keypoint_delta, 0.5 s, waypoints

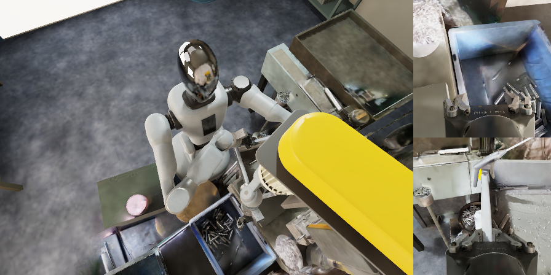R 294 1123 406, 74 65 19, 24 0 -97, 20. L 218 1205 -55, 7 87 -48, -93 -11 -34, 75. Camera 1212, 0 93 36, 100 0 0

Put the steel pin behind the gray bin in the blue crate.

R500500500505500481495500519 L624405633505446442515456435
